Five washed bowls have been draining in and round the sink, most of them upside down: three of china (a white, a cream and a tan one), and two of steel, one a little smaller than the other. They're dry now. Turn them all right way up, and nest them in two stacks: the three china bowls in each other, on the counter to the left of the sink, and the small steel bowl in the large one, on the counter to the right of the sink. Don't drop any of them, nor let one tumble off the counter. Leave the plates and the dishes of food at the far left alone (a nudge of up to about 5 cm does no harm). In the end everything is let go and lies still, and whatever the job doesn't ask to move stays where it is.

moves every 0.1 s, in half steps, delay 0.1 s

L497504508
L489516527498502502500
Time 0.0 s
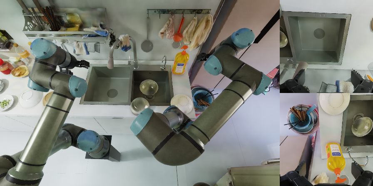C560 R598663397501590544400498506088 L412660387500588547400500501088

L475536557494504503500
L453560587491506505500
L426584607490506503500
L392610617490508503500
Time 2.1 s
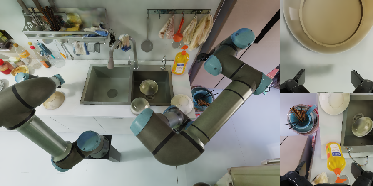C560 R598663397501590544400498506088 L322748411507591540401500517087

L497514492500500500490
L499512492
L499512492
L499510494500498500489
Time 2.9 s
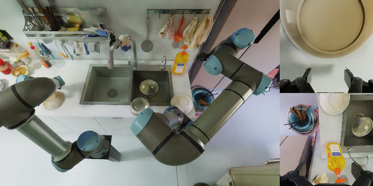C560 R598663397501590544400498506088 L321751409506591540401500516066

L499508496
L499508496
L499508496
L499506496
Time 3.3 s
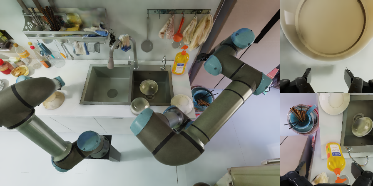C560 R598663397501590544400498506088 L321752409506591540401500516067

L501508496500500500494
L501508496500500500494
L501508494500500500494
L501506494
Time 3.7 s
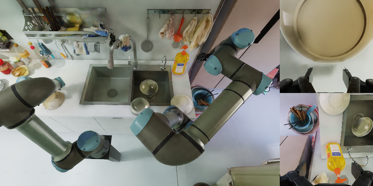C560 R598663397501590544400498506088 L321753408506591541401500516061

L501506494
L501506496
L499506496
L500506498
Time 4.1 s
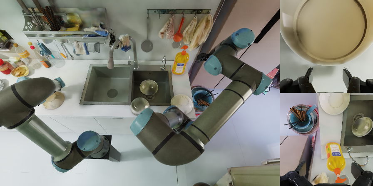C560 R598663397501590544400498506088 L321753408506591541401500516061

L500504498
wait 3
L497502490
L492502481
L489500472
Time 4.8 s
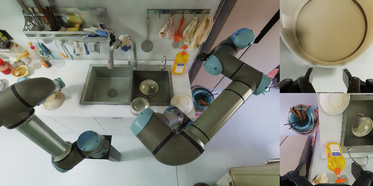C560 R598663397501590544400498506088 L320754407506591540401500516061

L491498473
L494496471
L496496471
L496496469
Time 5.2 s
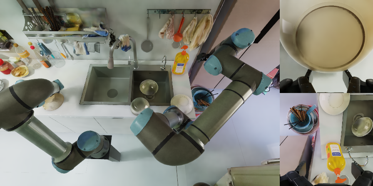C560 R598663397501590544400498506088 L319754401506591540401500516061

L496496471
L494498469
L494496471
L496496469
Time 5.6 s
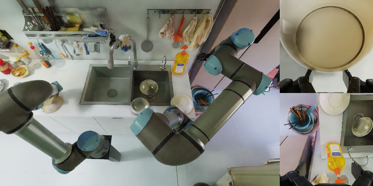C560 R598663397501590544400498506088 L318754397506591540401500516061

L496496471
L496498471
L496498471
L496496471
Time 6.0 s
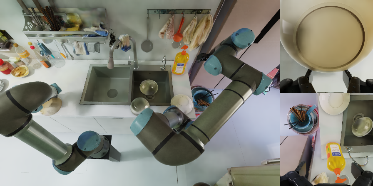C560 R598663397501590544400498506088 L317754391506591540401500516061

L496496469
L494496469
L496498469
L496498471
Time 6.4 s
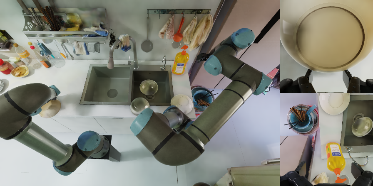C560 R598663397501590544400498506088 L317754386506591540401500516061

L496498471
L495496475
L497496479
L499486492
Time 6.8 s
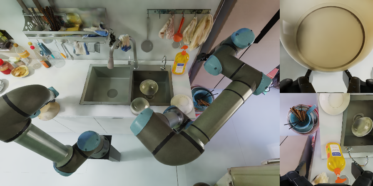C560 R598663397501590544400498506088 L316754381506591540401500516061

L500476498
L499468506501500496500
L499466508503504492500
L497466510507510479500
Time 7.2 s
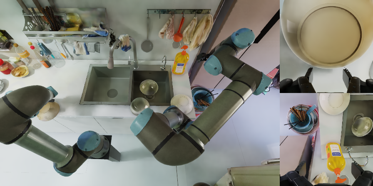C560 R598663397501590544400498506088 L316751381508591540401501516061

L495468505510516471500
L493472507513518463500
L495478505513520461500
L495478505513520461500
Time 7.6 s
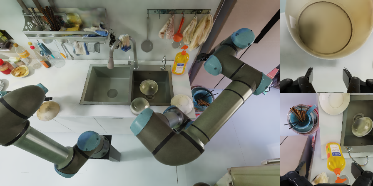C560 R598663397501590544400498506088 L316745383532584544406521527061

L494480503511522461500
L494480503511520461500
L494480503513520461500
L496478503513520461500
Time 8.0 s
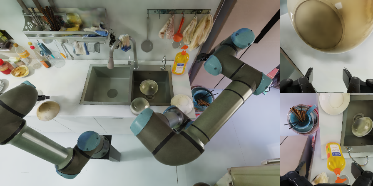C560 R598663397501590544400498506088 L315742383557570544418540541061

L494478503513520461500
L494478503511520461500
L494480503513520461500
L494480503513522461500
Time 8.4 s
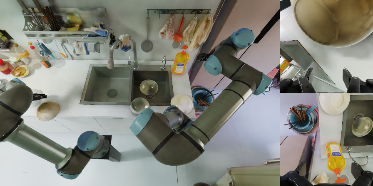C560 R598663397501590544400498506088 L314738384575553541434553553061

L492480503513520461500
L494482501510518467500
L496486501508514473500
L498492500504508486500
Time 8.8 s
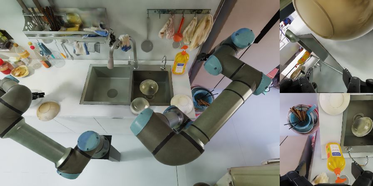C560 R598663397501590544400498506088 L313734384590529533456562565061

L500498500503504494500
L500500500
hold
hold
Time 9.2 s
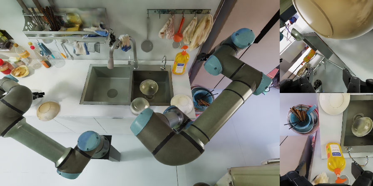C560 R598663397501590544400498506088 L313734384591527532458562566061

hold
hold
L485502478501492496500
L448510421506476485500
L405518347512452471500
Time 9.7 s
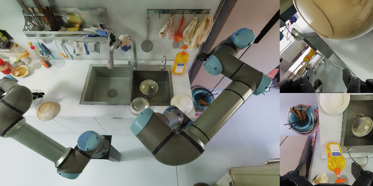C560 R598663397501590544400498506088 L312734382590525535458563565061

L383526296517436464500
L393524297518434468500
L426520349515452480500
L465510425507476491500
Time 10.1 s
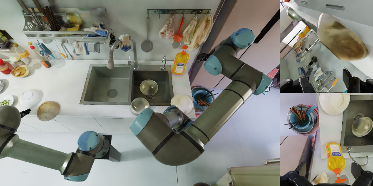C560 R598663397501590544400498506088 L293738349575504566449566555061

L491504479502494498500
hold
hold
hold
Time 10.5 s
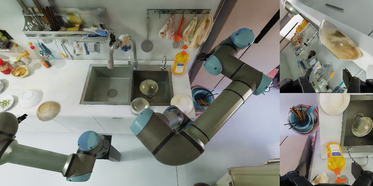C560 R598663397501590544400498506088 L291739344571501571447566553061

L504510497494498485500
L517538492480494451500
L532570484461490408500
L539592481452490383500
